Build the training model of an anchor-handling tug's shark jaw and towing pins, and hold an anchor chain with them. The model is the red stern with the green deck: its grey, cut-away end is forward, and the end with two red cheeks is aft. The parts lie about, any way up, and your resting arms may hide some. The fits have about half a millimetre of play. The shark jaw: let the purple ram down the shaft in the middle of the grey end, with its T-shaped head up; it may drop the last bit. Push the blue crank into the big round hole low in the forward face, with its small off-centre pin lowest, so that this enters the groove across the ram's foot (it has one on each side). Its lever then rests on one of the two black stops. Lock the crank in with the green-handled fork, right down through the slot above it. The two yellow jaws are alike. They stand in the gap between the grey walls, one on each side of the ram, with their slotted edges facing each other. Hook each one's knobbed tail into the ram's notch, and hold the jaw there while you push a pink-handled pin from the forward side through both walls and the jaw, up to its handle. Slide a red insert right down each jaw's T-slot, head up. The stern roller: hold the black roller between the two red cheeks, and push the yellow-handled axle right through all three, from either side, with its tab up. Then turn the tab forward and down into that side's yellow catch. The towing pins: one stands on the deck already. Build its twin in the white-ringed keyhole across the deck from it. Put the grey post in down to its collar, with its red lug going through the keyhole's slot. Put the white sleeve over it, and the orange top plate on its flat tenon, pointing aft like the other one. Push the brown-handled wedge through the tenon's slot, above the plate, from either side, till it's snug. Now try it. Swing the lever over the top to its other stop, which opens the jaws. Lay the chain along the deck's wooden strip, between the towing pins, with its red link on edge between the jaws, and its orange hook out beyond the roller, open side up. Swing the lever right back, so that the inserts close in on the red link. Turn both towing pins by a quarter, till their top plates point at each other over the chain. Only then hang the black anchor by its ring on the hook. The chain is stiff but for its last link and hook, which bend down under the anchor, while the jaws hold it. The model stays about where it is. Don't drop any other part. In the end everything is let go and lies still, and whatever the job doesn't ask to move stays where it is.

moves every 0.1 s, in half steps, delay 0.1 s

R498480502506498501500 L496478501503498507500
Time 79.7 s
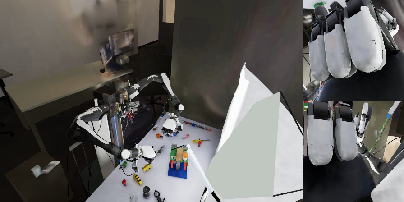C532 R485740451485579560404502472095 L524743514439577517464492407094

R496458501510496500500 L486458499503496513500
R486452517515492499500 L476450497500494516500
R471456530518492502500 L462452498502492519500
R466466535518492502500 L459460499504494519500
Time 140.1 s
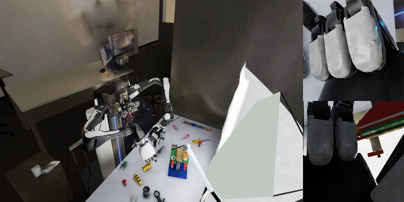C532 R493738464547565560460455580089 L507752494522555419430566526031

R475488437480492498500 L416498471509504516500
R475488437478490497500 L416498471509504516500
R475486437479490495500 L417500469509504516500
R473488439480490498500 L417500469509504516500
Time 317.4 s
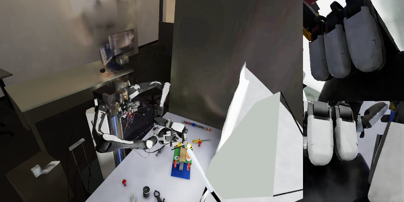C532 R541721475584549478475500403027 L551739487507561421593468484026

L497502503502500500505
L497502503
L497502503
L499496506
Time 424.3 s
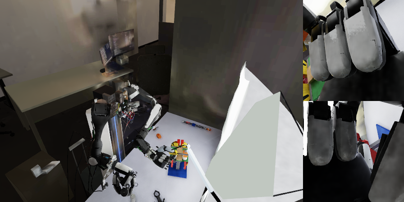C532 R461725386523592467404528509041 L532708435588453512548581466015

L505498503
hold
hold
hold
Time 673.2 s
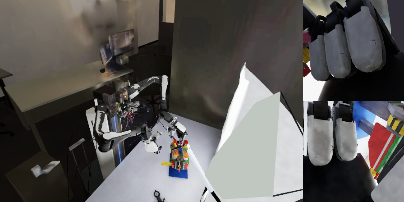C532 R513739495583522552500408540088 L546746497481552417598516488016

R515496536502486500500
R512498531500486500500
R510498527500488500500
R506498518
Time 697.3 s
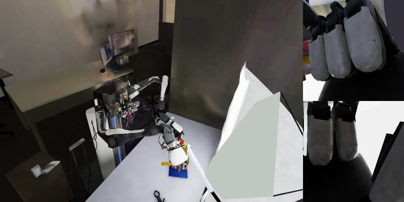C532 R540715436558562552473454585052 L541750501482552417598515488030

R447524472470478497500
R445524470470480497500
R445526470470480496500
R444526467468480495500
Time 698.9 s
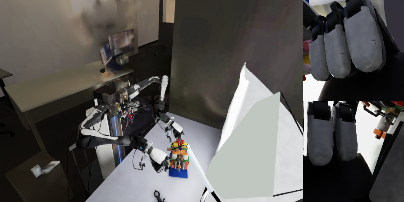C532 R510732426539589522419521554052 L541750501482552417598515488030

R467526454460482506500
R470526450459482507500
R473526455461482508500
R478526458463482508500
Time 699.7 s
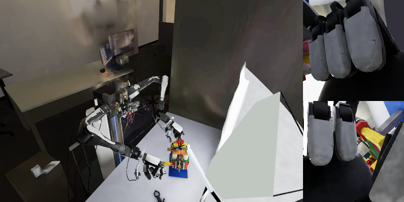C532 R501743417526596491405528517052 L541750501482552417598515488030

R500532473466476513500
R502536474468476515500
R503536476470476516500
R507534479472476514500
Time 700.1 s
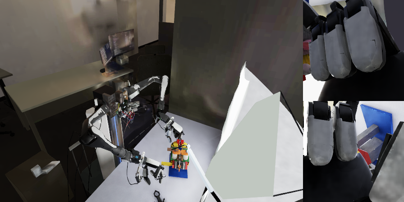C532 R501750415520595475402519497052 L541750501482552417598515488030

R504520482482486508500
R504518482482486506500
R506518483480484508500
R506520483480484508500
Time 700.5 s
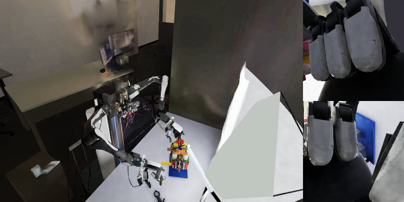C532 R502754414517593468402512485052 L541750501482552417598515488030

R505510487487490503500
R503508486487490503500
R503508484485486503500
R503510484483484504500
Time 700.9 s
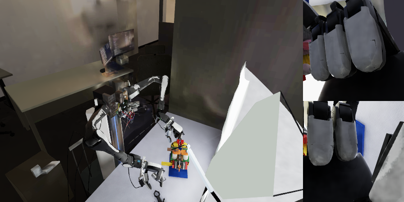C532 R503758413515591461403506475052 L541750501482552417598515488030

R501508484485488503500
R501506486487490501500
R501506484486488499500
R501502486490492500500
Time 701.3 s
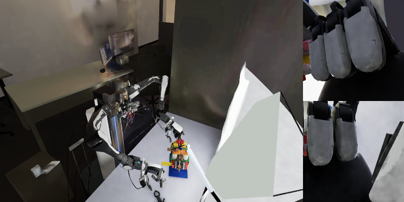C532 R504760413517588456406501467052 L541750501482552417598515488030

R499498485494496501500
R501496486494498499500
R501494486495498497500
R501494486
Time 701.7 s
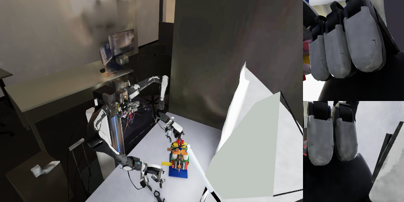C532 R504761413517588455406500465052 L541750501482552417598515488030

R501494486494498499500
R498496489
R499496494
hold
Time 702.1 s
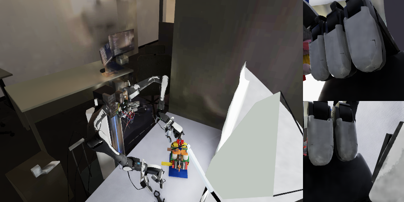C532 R504761412518587454406500465052 L541750501482552417598515488030

hold
hold
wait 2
R501516496
R502530492
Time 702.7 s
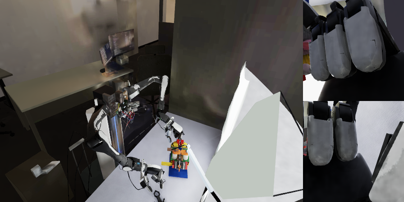C532 R504760411518587453407500464052 L541750501482552417598515488030

R502536492
R502524500
R503520503
R504518501
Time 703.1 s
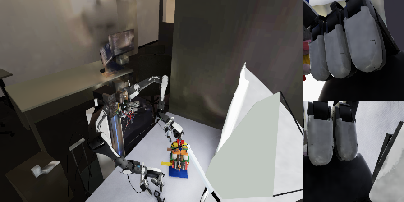C532 R504765409517586453406499465052 L541750501482552417598515488030

R504520501
R504518501
R503514503
R502514502
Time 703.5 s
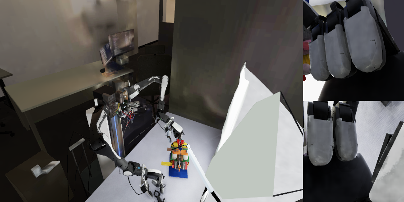C532 R504768408518586453406500465052 L541750501482552417598515488030

R502514502
R502512502
R502508502500500500460
R502504502500500500460
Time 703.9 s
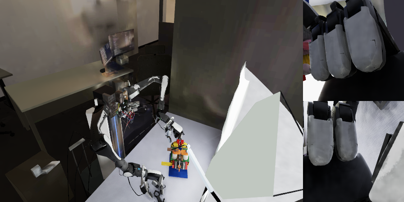C532 R504770408518586453407500465046 L541750501482552417598515488030

R501504504502500500463
R501504504502500500469
R501502504502500498469
R501502504500500500469
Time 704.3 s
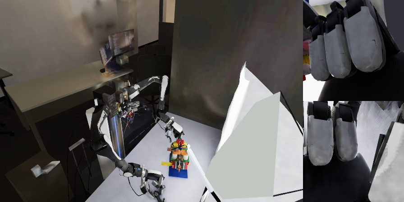C532 R505770408518586453406500465035 L541750501482552417598515488030

R499504504
R501504504
R500502502
hold
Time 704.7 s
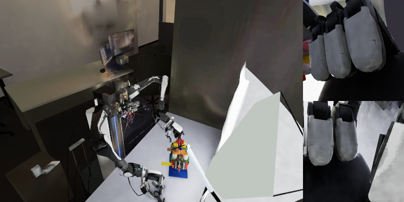C532 R505770408518586452407500464035 L541750501482552417598515488030

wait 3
R501488504504500501490
R501476504506500499490
R502468500514504501490
R505462495522506501490
R512452482526508502490
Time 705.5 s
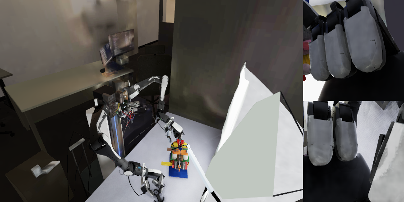C532 R505768411515591462406502466035 L541750501482552417598515488030

R517442471526508502490
R526438467527510500490
R530436466525510499490
R533438462525512499490
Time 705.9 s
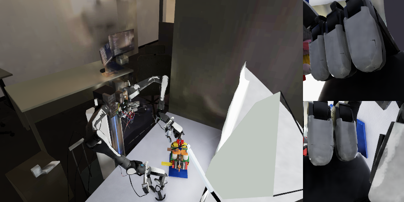C532 R507763412510598484404505472035 L541750501482552417598515488030

R535440463523510499490
R536446465523510499490
R537450469521508498490
R539452472521508498490
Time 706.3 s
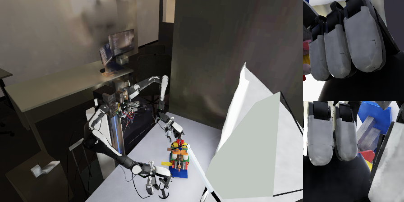C532 R513754409506599510402508482035 L541750501482552417598515488030

R541452474523506499490
R544452477527506500490
R544452475527508500490
R546452475527508500490
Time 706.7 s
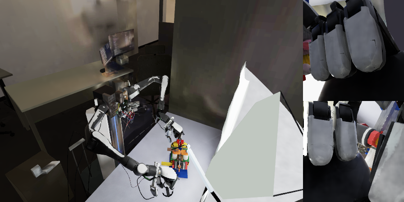C532 R519747408505596529401508489035 L541750501482552417598515488030

R546454479529508500490
R545458483531508501490
R542462487531508501490
R539466490531508501490
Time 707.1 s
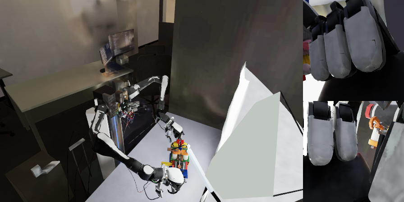C532 R528739406506585553400507499035 L541750501482552417598515488030

R538468496533508501490
R533472501533508501490
R532474505533508501490
R524482511532508503490
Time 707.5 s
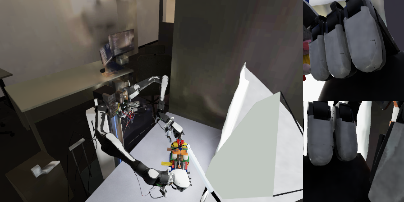C532 R534733406508569572400504508035 L541750501482552417598515488030

R519488514530508503490
R510494510518504502490
R503500507512502501490
R500498508514502501490
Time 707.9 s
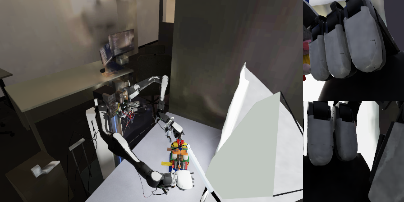C532 R538731410510556583401500512035 L541750501482552417598515488030

R500496502510502500490
R502496502
R501492504499500496490
R501490506
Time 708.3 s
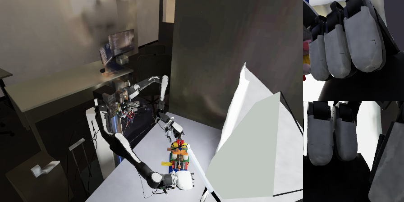C532 R538732411511552585401498513035 L541750501482552417598515488030

R499488506
R498488498
R497490493
R495492493
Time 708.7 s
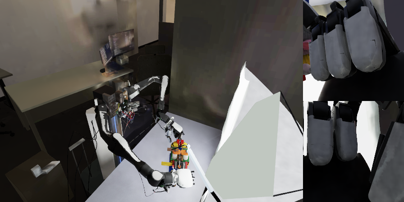C532 R539731413511551585401499513035 L541750501482552417598515488030

R495494493
R495494493
R497496493
R499496496
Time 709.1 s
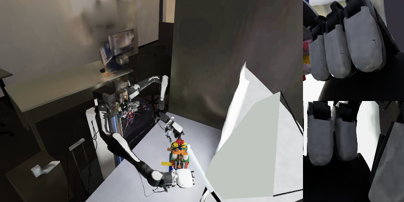C532 R539731413511551585401500513035 L541750501482552417598515488030

hold
hold
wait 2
R495514505503502505490
R489530512504504509490
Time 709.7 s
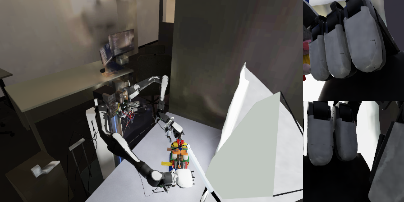C532 R539730413511551585401500513035 L541750501482552417598515488030

R492526519503504507490
R494514525
R499498531
R504492529
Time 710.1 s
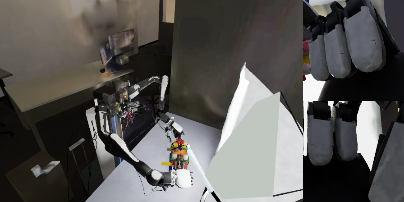C532 R538734416512550586401496516035 L541750501482552417598515488030

R504490529
R502492529
R500506518
R500518508498498502490
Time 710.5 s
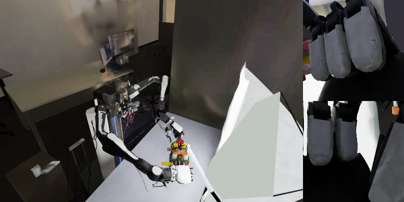C532 R539732421512550586401496516035 L541750501482552417598515488030

R499524504
R499526506
R500524510
R500524508
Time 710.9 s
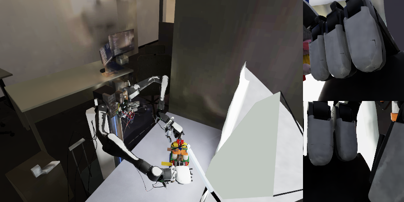C532 R539735422511551585401497515035 L541750501482552417598515488030

R501524506
R499522504
R499522506
R500522508
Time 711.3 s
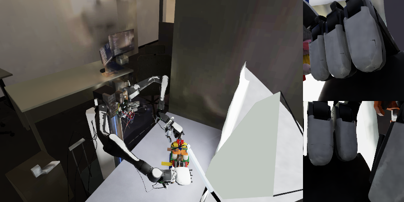C532 R539739422512551585401497515034 L541750501482552417598515488030

R501520515
R500520516
R499514512
R499514514
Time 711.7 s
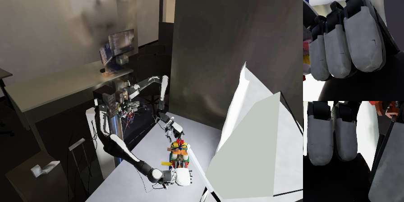C532 R539741423512551585401497516034 L541750501482552417598515488031

R499516514
R499514512
R499516512
R499518512
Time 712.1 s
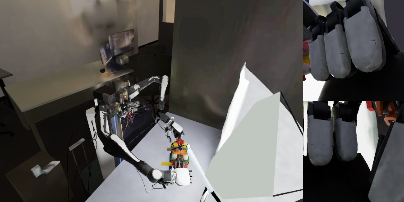C532 R539743424512551585401497516034 L541750501482552417598515488031

R499516512
R498510508
R499508506
R499506506
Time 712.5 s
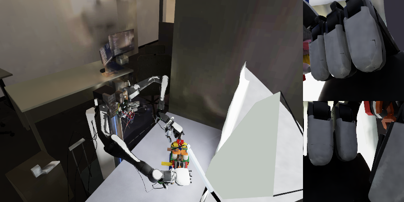C532 R539744426512550586401497516034 L541750501482552417598515488031

R499506506
R497506503
R497506503
R498504502
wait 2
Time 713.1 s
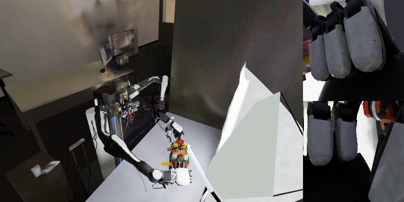C532 R539745426512550586401496516034 L541750501482552417598515488031

hold
R500500500502500500522
R500500500502500500522
R500500502500498500519
R500500498500500500511
R501500496500500500508
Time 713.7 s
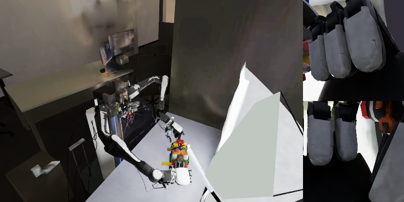C532 R539745427511550586401496515044 L541750501482552417598515488031

R500500498500500500506
R500500500500500500505
R500500502500500500505
R500500500500500500505
R498494489500502500505
R498486479
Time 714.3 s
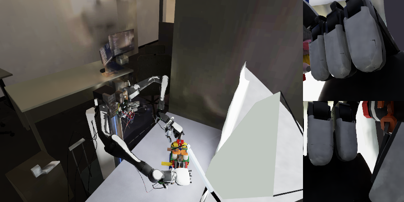C532 R539745426511550586401496515047 L541750501482552417598515488031

R495484474
R497482469
R495480466
R495480466
